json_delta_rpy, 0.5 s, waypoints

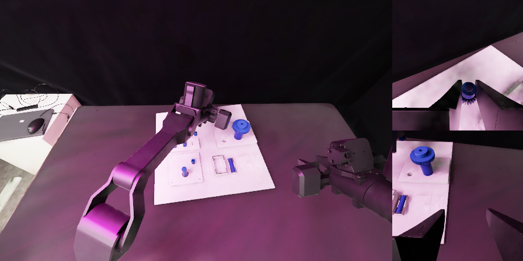R 370 -271 163, 76 11 -64, 16 -99 1, 44. L 632 -42 89, 74 -42 -52, -50 -87 0, 12. Camera 185 7 548, 60 1 -80, -1 -100 -3

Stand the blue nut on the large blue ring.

{"right": {"grip": 0.52}, "left": {"position": {"x": -69.5, "y": -83.7, "z": 44.9}, "rotation": {"roll": 0.3, "pitch": 0.4, "yaw": -4.9}, "grip": 0.00}}
